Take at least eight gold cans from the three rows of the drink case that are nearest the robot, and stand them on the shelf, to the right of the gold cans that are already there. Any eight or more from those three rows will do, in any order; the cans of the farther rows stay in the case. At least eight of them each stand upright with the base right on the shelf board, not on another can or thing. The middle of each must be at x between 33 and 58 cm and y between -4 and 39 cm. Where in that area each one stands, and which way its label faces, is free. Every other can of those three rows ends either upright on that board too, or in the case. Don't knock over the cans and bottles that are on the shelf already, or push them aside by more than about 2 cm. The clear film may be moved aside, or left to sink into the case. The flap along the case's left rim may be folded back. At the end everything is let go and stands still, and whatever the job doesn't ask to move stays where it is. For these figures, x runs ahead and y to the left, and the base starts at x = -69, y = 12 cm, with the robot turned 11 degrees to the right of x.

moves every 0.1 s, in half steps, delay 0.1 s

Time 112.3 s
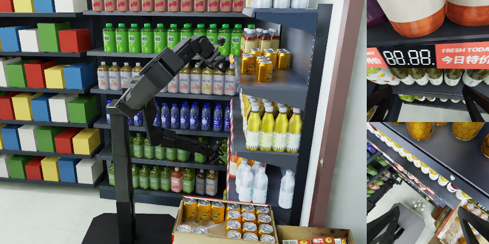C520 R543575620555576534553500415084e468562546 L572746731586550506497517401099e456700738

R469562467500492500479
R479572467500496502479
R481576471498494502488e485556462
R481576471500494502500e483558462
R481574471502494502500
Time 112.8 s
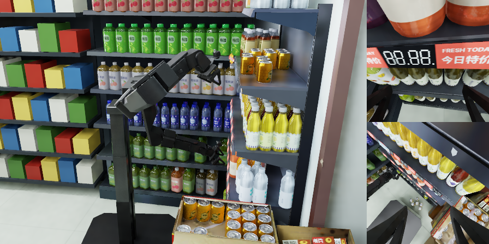C520 R540591613554576536557500418062e463572538 L572746731586550506497517401099e456700738

R479566471
R479570473500496502500
R479578473500494502500
R481574471
R479574469502496504500
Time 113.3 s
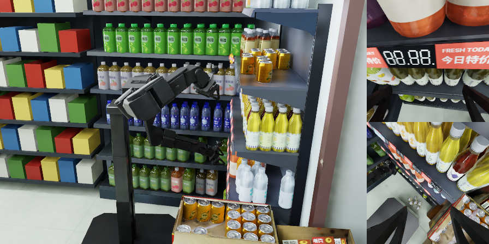C520 R538607606554575538559498420062e458583532 L572746731586550506497517401099e456700738

R479574473500494504500
R481572473
R481570473502496502500
R481570471
R481572469502498504500
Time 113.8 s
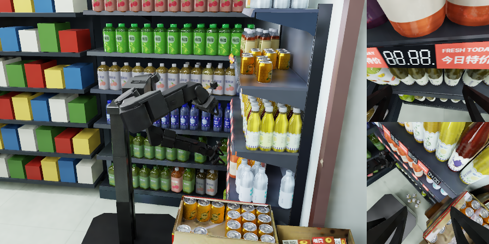C520 R537623599552575540563498422062e452591528 L572746731586550506497517401099e456700738

R481570471
R485568468502496502500
R487568464
R495566456502498504500
R499564454502496504500
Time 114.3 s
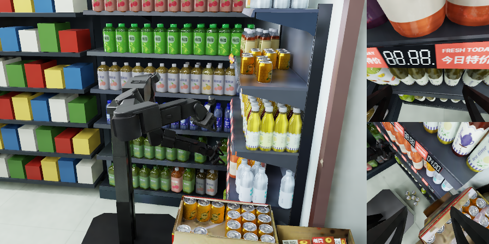C520 R534640593549576544569498427062e448597526 L572746731586550506497517401099e456700738

R503562452502498504500
R501564450500496504500
R502564448500492502500
R504562446502492504500
R506562442500492504500
